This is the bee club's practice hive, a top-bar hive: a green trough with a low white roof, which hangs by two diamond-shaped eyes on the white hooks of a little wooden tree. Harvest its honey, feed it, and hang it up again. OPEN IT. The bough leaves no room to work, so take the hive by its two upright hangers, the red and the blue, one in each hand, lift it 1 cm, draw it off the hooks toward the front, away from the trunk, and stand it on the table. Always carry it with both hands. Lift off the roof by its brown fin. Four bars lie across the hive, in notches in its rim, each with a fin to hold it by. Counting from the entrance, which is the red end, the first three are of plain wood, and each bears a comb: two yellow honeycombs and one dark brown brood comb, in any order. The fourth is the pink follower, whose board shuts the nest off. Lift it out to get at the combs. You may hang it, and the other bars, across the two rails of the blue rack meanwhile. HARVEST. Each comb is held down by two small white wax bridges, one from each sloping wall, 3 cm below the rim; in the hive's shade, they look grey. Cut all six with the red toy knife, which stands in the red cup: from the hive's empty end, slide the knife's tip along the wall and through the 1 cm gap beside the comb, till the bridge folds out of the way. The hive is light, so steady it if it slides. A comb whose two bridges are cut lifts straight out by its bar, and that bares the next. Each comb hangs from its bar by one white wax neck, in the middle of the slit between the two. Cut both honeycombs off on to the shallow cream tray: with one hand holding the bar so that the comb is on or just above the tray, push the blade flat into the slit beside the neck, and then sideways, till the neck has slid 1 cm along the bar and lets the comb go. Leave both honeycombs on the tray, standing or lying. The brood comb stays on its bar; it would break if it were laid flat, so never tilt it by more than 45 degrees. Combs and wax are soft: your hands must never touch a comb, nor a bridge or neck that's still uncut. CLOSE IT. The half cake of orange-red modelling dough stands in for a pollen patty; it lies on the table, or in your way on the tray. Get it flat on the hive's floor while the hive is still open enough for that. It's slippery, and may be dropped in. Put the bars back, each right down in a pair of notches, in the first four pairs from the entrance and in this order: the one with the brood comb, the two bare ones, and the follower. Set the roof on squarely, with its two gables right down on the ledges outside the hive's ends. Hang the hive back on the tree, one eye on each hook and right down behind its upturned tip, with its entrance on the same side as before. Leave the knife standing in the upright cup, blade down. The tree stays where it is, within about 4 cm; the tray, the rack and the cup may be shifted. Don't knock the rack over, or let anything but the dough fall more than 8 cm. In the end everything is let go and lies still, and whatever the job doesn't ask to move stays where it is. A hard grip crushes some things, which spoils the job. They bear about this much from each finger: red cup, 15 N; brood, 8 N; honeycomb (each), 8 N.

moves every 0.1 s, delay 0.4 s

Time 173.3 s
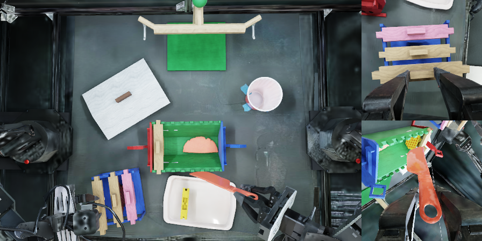C586 R532670216421551534438432461021 L443688202547588501513494401033

L499503501
L499502501
hold
hold
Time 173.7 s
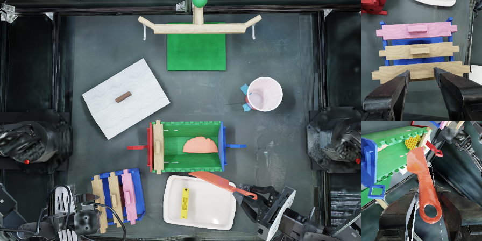C586 R531670217421551534439431461021 L442690202546589503513497401033

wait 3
L500511499
L499522499501501500490
L499524499
L500519499
L501511500
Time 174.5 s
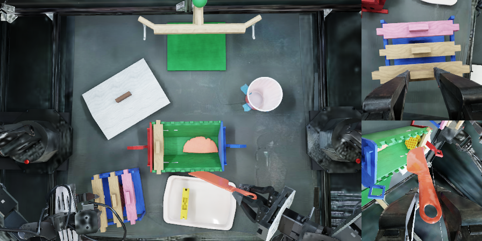C586 R531670217421551534438431461021 L442692203546589504514497401033

L500505500
hold
hold
L500500500500499500517
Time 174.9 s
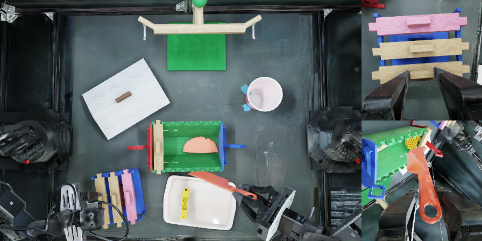C586 R531670217421551534438431461021 L442699202545589504513498401033

L500500500500500500517
L500500500500500500514
hold
hold
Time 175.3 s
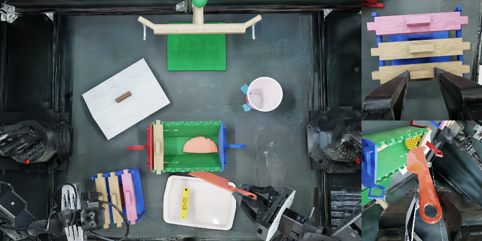C586 R531670217421551534438431461021 L442699202546589504513498401034

hold
hold
L504482503
L508465505
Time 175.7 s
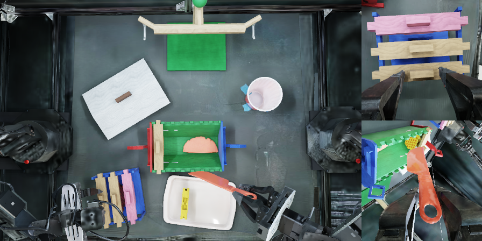C586 R531670217421551534438431461021 L442699202546589504513498401049

L521464510499500500500
L531473516498501500500
L537481520
L528486513
L528488512497500499500
L532489514498502499500
